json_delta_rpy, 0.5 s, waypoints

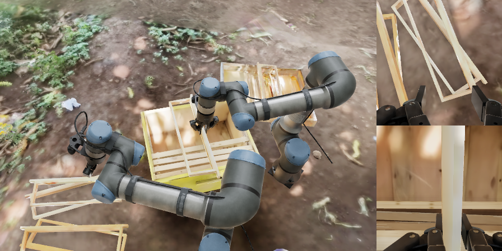R 377 -48 271, 6 1 -100, -53 -85 -4, 23. L 548 431 337, 32 16 -94, 45 -89 0, 57. Camera -124 580 1349, 42 -44 -79, -73 -69 0

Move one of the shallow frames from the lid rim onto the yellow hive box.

{"right": {"position": {"x": 0.1, "y": 0.1, "z": -5.2}, "rotation": {"roll": -0.1, "pitch": 0.1, "yaw": 0.0}, "grip": 0.00}, "left": {"position": {"x": -0.1, "y": 0.0, "z": 0.2}, "grip": 0.64}}
